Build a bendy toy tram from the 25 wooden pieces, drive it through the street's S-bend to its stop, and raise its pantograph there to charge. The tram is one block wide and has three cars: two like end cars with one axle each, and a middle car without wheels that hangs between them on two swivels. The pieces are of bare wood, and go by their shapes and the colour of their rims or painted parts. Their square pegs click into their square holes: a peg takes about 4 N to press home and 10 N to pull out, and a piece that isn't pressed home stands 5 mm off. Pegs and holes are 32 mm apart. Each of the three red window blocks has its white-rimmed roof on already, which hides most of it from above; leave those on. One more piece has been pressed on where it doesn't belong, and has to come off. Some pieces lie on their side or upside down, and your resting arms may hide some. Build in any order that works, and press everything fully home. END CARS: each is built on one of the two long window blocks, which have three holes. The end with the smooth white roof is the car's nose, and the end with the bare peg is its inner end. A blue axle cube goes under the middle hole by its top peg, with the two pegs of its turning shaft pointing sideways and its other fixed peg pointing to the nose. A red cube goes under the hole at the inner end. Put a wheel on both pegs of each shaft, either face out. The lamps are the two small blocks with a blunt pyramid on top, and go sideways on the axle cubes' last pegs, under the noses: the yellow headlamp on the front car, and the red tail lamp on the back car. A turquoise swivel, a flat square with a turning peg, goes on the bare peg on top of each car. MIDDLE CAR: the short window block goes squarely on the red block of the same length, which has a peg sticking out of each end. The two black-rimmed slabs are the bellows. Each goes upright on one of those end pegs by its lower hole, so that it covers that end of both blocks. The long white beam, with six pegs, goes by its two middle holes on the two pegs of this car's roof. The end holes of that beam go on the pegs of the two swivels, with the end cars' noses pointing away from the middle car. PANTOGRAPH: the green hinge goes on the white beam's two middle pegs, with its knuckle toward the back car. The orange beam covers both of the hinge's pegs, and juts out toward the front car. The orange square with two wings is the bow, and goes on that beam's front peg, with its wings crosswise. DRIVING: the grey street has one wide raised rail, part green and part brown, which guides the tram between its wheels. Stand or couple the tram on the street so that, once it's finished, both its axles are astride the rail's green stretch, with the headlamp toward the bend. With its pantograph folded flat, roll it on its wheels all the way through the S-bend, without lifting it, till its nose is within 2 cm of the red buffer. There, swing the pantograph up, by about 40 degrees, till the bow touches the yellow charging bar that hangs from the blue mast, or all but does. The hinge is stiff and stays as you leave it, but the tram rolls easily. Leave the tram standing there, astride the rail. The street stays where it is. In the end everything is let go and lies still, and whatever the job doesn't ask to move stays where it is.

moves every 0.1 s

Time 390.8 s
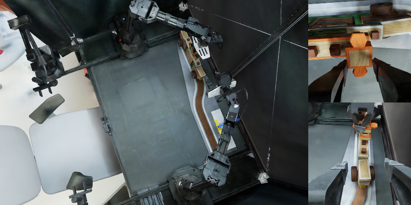C579 R576778344467539586592494539046 L560798378501600498532498405031

L500500500
L499502500
L499503500
L500493500
L499484500
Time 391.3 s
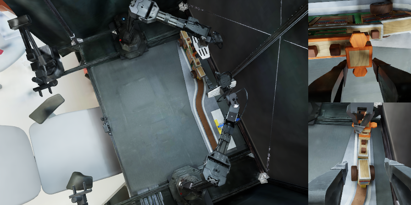C579 R576778344467539586592494539046 L560798378500600499532499405031

L501480500500500503490
L504482499500500503490
L505489499501500504490
L505494499501500505490
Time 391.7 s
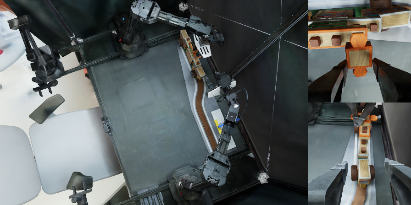C579 R576778344467539586592494539046 L559792378495600500532501405031

L505503499501500503490
L504511499
L505509500
L503507501
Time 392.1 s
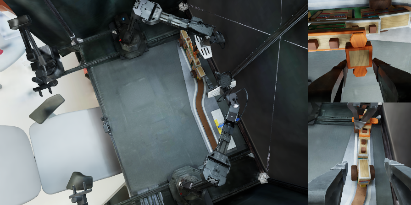C579 R576778344467539586592494539046 L560794377494600500531502405031

L502504501
L502504501
L502504501
L502503501
L501502502
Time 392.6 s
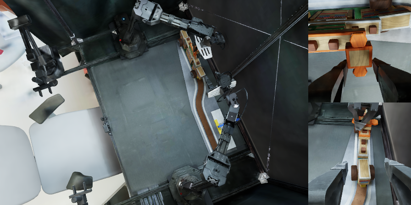C579 R576778344467539586592494539046 L560795377493600500531502405031

L501501502
L501501502
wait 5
L499502501499501500490
L499504503499501498490
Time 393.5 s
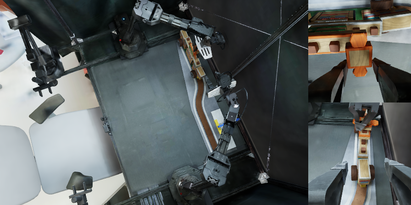C579 R576778344467539586592494539046 L560796378493600500531503405031

L499505502
L499502500
L499499500
L499497500
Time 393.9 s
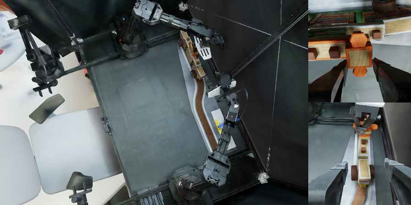C579 R576778344467539586592494539046 L560799378493600500531502405031

L500495500
L500494500
L499496500
L499496499
L499496499
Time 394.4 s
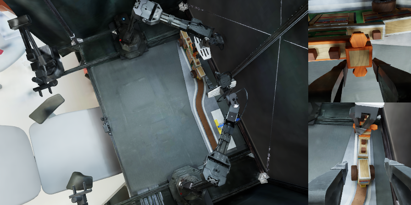C579 R576778344467539586592494539046 L560799378494600500531502405031

L499496499
L500497500
L499497500
L500499500
L499501500
L499504500499500500490
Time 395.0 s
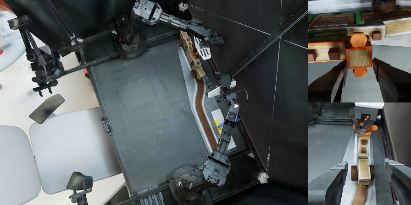C579 R576778344467539586592494539046 L560800378494600500531501405031

L498505500
L499505500500500501490
L498507500
L497509500500500502490
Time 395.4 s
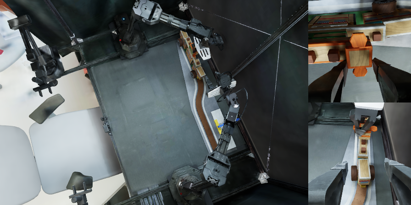C579 R576778344467539586592494539046 L560801378495600499531501405031

L497509500
L498508500
L500500500500500500490
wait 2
L499502500
R485508493494498502500 L499501500500500501514
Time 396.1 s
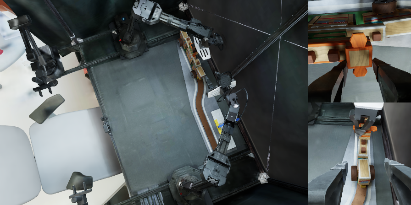C579 R576778344467540585592495539046 L560801378495600499531501405031

R470515487489496504500 L499502500500500501511
R451524475482495505500 L500491500500500501509
R440532467477493505500 L500480500
R439537458474494503500 L501474506499494500500
